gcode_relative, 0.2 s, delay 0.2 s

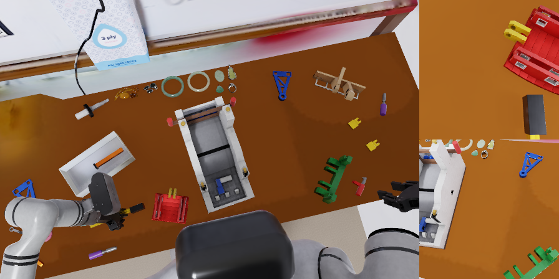R 99 -384 281, 33 25 -91, 27 -95 -16, 36. L 203 240 33, -4 -30 -95, -98 -15 9, 10. Camera 118 7 975, 25 -6 -97, -22 -97 0

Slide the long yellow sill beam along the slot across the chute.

T1 G91 G1 X24.5 Y41.9 Z-18.5 A-1.2 B-2.9 C19.8 S35.0
T2 G91 G1 X-4.2 Y-41.6 Z21.1 A-4.6 B6.9 C10.8 S0.0
